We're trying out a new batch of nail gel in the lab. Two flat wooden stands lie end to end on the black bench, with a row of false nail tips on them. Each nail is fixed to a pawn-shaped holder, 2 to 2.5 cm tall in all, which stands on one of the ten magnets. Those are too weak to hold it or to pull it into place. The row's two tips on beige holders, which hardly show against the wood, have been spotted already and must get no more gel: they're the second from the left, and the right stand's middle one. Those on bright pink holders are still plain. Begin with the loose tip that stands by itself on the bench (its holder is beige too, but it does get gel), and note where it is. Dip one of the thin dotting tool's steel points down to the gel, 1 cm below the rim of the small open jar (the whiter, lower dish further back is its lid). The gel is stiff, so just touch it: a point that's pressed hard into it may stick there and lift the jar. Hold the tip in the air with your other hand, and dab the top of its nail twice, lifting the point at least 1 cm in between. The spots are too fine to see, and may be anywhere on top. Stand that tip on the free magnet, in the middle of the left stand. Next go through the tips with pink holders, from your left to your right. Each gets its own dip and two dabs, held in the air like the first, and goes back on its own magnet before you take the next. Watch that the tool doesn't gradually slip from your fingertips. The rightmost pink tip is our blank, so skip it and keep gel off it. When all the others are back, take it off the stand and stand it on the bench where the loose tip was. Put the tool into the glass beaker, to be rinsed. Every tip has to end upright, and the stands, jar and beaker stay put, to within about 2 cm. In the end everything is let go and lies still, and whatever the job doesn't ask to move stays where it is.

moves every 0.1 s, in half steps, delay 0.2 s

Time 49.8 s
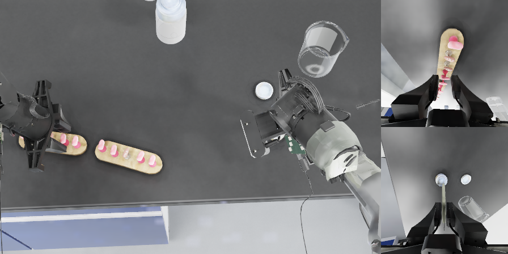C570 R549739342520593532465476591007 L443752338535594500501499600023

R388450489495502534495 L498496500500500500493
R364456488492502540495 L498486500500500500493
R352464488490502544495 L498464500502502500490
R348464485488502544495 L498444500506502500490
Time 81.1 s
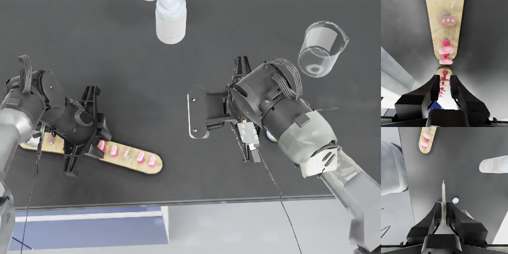C570 R518725338494597525491475596007 L461753335534594493520500598018

R335476469486516543495 L500456500502500498490
R339474467486516541495 L500438498504500498490
R369488468488514536495 L500440496506500498490
R395500467489510530495 L498450496506500498490
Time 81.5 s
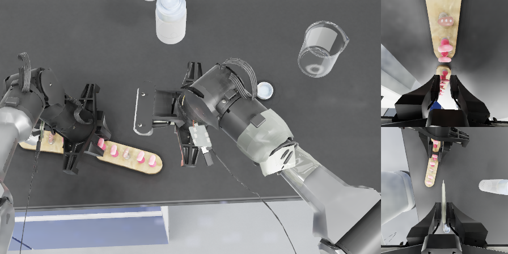C570 R494726335479596520504481598007 L461750336534594494520499598018

R429504475493506524495 L498470496
R449498486497504522495 L498482498
R462482490501502520495 L498486498
R468474491501500516495 L498488498
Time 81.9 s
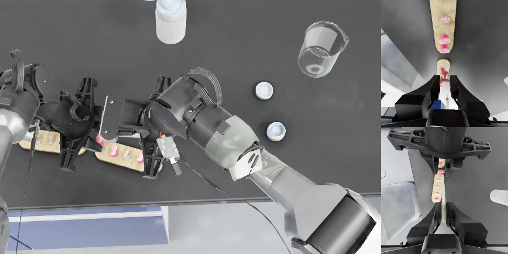C570 R482732331473595516511487599007 L462745336535594496520496598018

R470468489499500516495 L498488498
R470464489499500516495 L498488498
R472462489501500516495 L498490500
R472460489501500516495 L498494500
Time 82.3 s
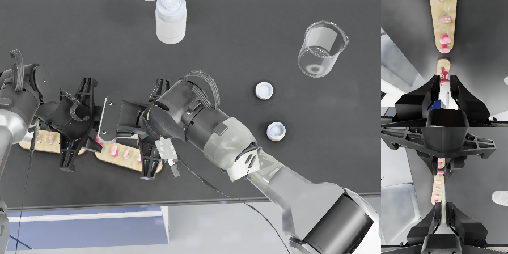C570 R481734332472595516511487598007 L462744336535594496520497598018

R476462491501500514495
R482468495501500512495
R488478497502500508495
R494488500
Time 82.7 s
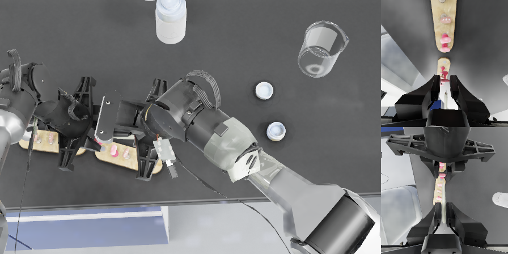C570 R479732331469594515512488599007 L461743336535594497520496598018

hold
hold
hold
hold
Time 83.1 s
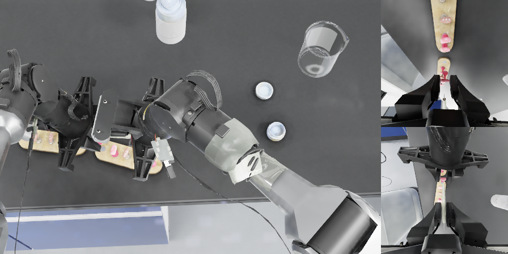C570 R477730330466593516512488599007 L461743336535594497520496598018

R492510504
R484522505502500500495
R486524505
R492528504
R498524502
R500520500
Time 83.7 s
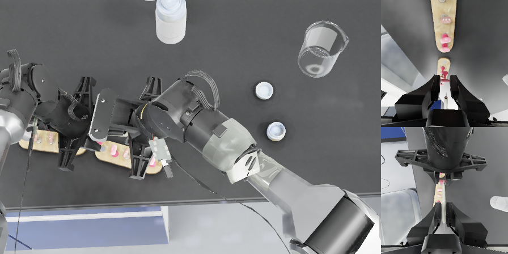C570 R476730331464592517513487598007 L461743336535594497520496598018

R502518500
R504518498
R504518498
R504516498
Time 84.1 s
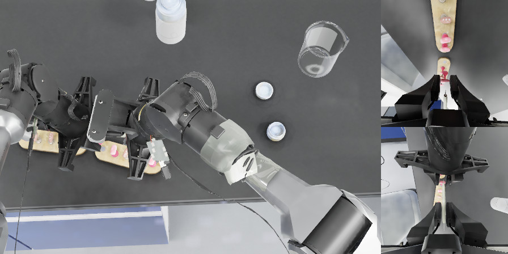C570 R475731331464592517512486598007 L461743336535594497520496598018

R504512500
R502508500
hold
hold
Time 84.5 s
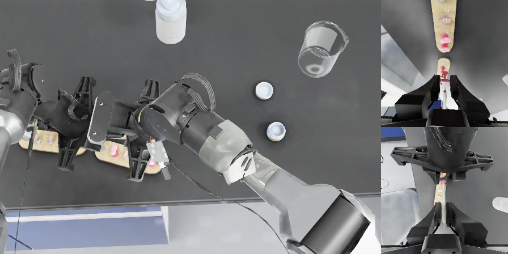C570 R475733331465592516512487598007 L461743336535594497520496598018

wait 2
R502510500498500498495
R504522502496500496495
R504522502496500496495
R504514502
R504506500
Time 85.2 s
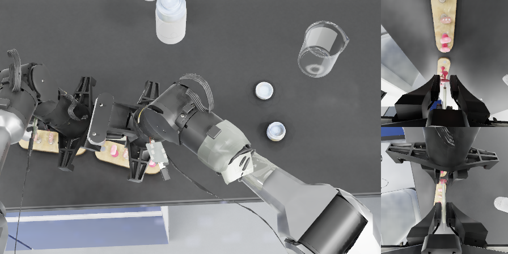C570 R475734331466593516512488598007 L461743336535594497520496598018

R504506500
R504506500
R504506500
R502480500502500502495
R502452500506500506495
R504442500508500508495
R504432498510500510495
R502444498508500508495
R502464500504500506495
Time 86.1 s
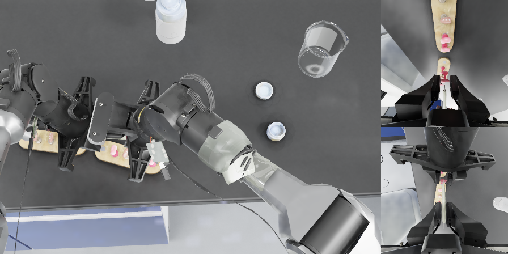C570 R475732331465592517512487598007 L461743336535594497520496598018

R502502502498500500495
R502530504494500496495
R502542504494500492495
R502546504492500492495
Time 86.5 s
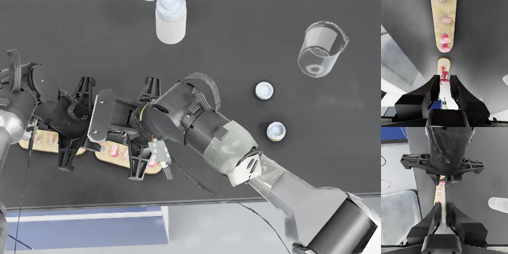C570 R475729331464591518513486598007 L461743336535594497520496598018

R502524502
R500504502
hold
hold
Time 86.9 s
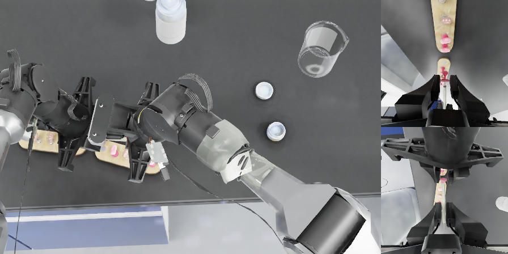C570 R475735331467593515512488599007 L461743336535594497520496598018

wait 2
R504484500 L502512500498500500490
R506468498 L502524500494500502490
R516454501500500498494 L500542500494500502490
R522442503502498496495 L502560500494500502490
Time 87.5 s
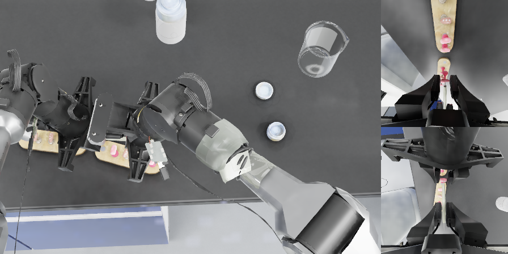C570 R475735331467593514512489599007 L461743336535594496520496598018

R560450511508494490494 L502560500
R593460516515490483495 L502552498
R625474523517484473495 L502534498
R641484524517482467495 L504522498
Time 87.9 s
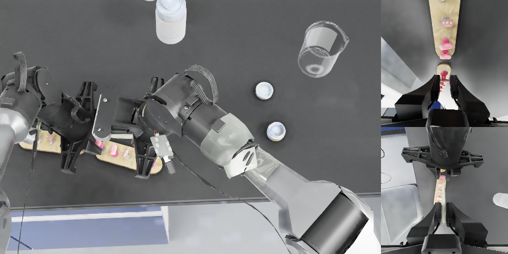C570 R481731331472595513510489599007 L461750336534594495519499598018

R649492523518480463495 L504516498
R651494521518480461494 L504514496
R651492523518478459495 L502514496
R649490525516478457495 L502514496
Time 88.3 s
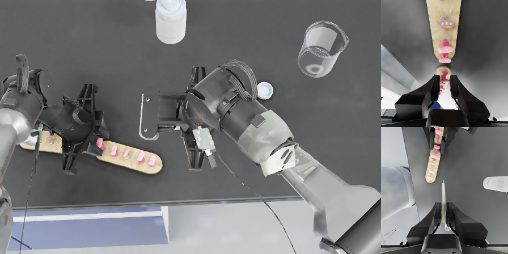C570 R503729335486597519498481598007 L461751336534594495519498598018

R651488527514478455495 L502512496
R651490525514478453495 L502508498
R643494520512480454495
R633496516514482459495
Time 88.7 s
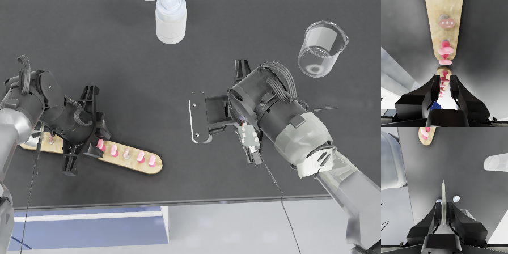C570 R526727339504596526483475595007 L461753336534594494520499598018

R599518516509484466495
R573540515505488472495
R544550510501490480495
R528552507499494484495
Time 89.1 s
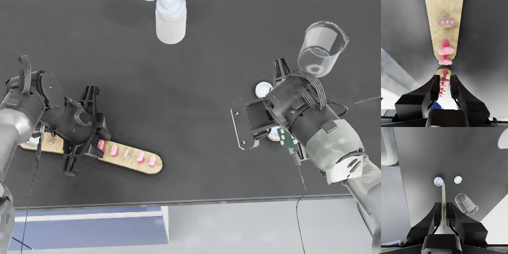C570 R544728341518593532471474592007 L461753336534594494520499598018

R520538505499496488495
R516524505499496488495
R516514503498498490495
R516510503498498490495
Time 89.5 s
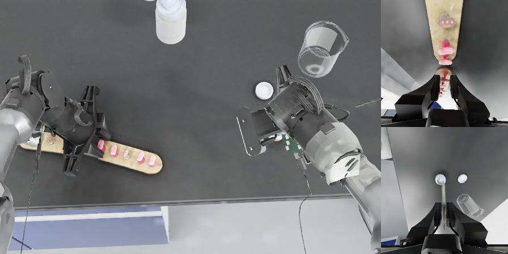C570 R547733341520592532467475591007 L461753336534594494520499598018

R516510503500498490495
R516510503500498490494
R512510503498498492495
R508506500
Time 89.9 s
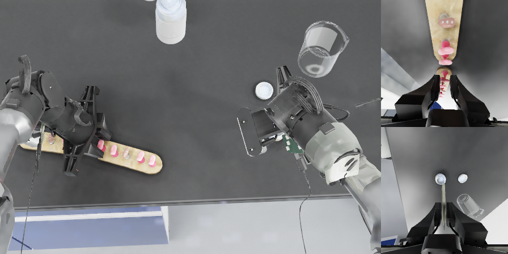C570 R547734341521592533466475591007 L461753336534594494520499598018

R504504500
R504500498
hold
hold
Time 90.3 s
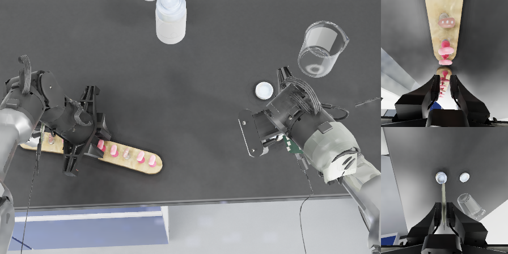C570 R548735342523592533465476591007 L461753336534594494520499598018

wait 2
R500510500 L500500500500500500517
R500520502 L500500500500500500517
R500524504 L500480500500500500512
R498524504 L500458500
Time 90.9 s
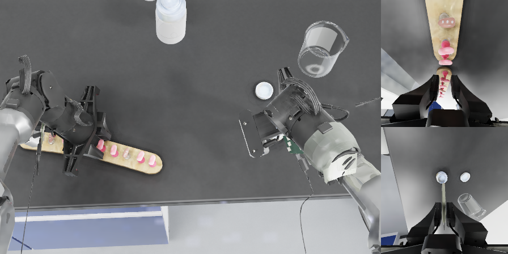C570 R549736341524592532465477591007 L461753335534594494520499598027

R498516504 L508446496500498496500
R498508504 L516436493500494494500
R496504504 L527456489500490490500
R498502504 L535480488499488488500
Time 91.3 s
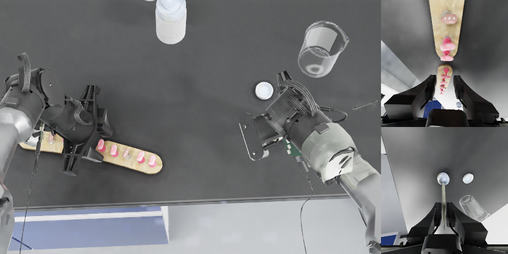C570 R549739341524592532465478591007 L462750335535593492520501598033

R498502502 L524504491500492490500
R496502502 L514518497502494494500
L504512502
L502504504
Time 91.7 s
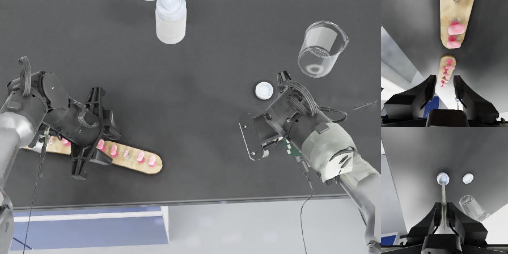C570 R549739342524592532465477591007 L466749333540592493515501599033

hold
hold
hold
R500510498 L500500500500502498500
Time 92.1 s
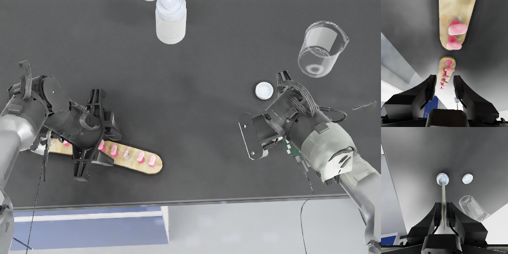C570 R549739342524592532465477591007 L466750333540591495515499599033

R500520496 L502504500500504500500
R500518498 L502510500500508500500
R500510498 L502514500500512500500
R498506498 L502512500500512500500
R498506498 L504508502500512500500
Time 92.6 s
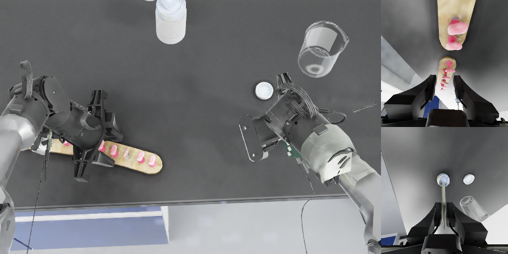C570 R549741342524591533465476591007 L467752333540591493517500599033

R498490498 L504500504502508500500
R498474498 L502496502
R498448500500502500495 L500494502
R494424502 L500494502
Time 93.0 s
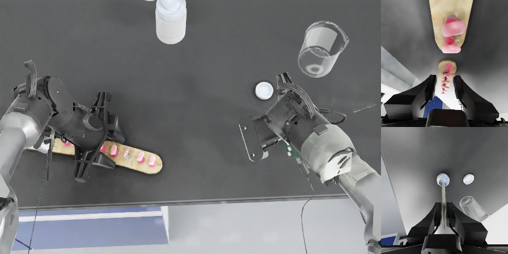C570 R549741342524591533465476591007 L467754333540591491522500598033

R468424495498506510495 L500494502
R442434487495508520495 L500496500
R409448476493514532495
R385454469492516542495
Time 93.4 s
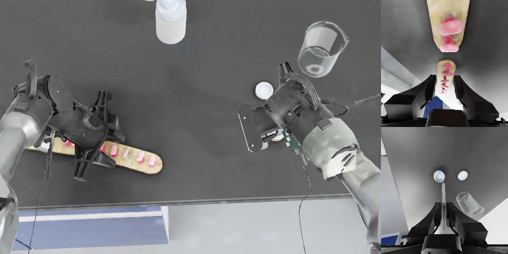C570 R547733343523592532468476592007 L467753333540591492522499598033

R371460464494520548495 L500498500500500500476
R366466462494522552495 L500498500500500500477
R357472464492522550495 L500498500500500500488
R349474465488522548495 L500500500500500500493
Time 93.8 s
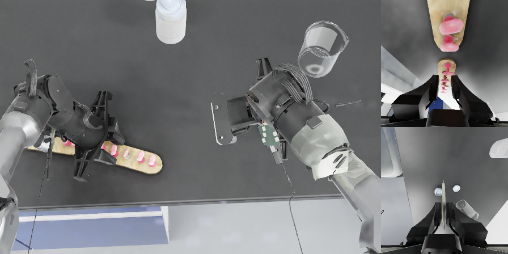C570 R531726339508596528482474595007 L467753333540591491522499597020

R343478467486520545495 L500488500500500500493
R343482465484520543495 L500478500500500500493
R347484463484518541495 L500458500502500498490
R353482464484518541495 L498440500506498498490
